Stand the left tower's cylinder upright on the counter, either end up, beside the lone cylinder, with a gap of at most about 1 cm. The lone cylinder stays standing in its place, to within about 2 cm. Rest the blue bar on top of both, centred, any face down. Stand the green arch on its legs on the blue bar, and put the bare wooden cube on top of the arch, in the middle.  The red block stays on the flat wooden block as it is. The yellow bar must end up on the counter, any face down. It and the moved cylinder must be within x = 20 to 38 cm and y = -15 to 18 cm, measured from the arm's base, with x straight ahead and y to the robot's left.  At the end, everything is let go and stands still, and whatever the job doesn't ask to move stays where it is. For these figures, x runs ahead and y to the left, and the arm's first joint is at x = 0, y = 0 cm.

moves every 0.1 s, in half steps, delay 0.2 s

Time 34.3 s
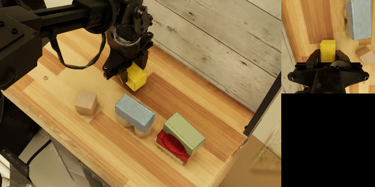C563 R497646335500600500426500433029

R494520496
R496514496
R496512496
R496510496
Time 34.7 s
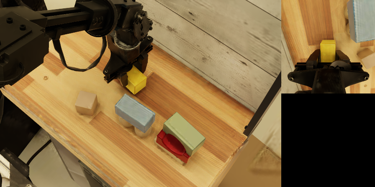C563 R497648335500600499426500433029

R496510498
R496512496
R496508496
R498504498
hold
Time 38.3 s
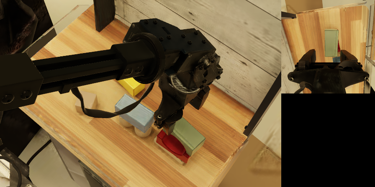C563 R516632307499600499427498432051

R509504481
R511504481
R507502486
R504498492
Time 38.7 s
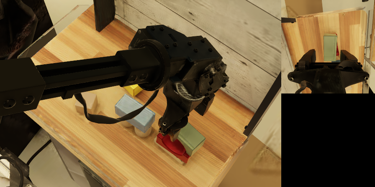C563 R518632305499600499428498431051

R504498494
R502498494
R502498494
R502498494
R502498496
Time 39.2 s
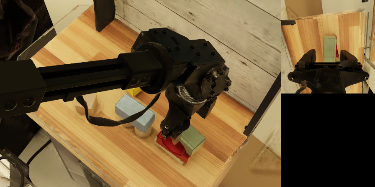C563 R518632305499600499427498431051

hold
hold
hold
R500514500
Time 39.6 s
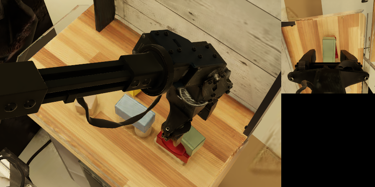C563 R518632304498600499427498431051

R498528500
R498532500
R498536500
R500528502
R498522502
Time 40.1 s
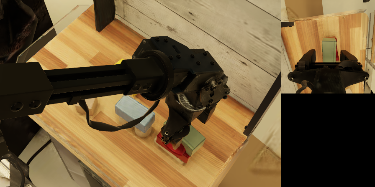C563 R518637304499600499427499431051

R498512502502500500469
R500506502502500500469
R500504500500500500481
R500502500500500500493
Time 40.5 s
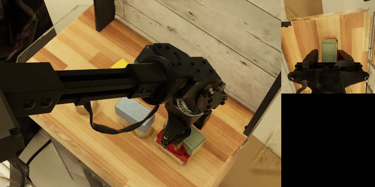C563 R518639304499600500427499431028

R500504500500500500493
R500504500500500500493
R504492504
R508480506502500496490
R506470504
R504462502
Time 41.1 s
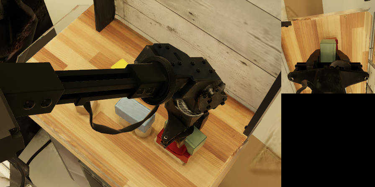C563 R518639304499600500427500431028

R502462500
R506456504
R504470504
R504482502
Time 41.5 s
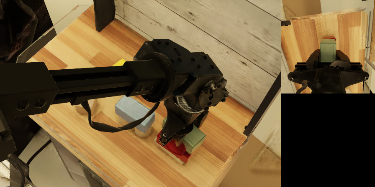C563 R517635304497600499427497431028

R504490500
R504490502
R502490502
R502490502
R502492502
R502496502
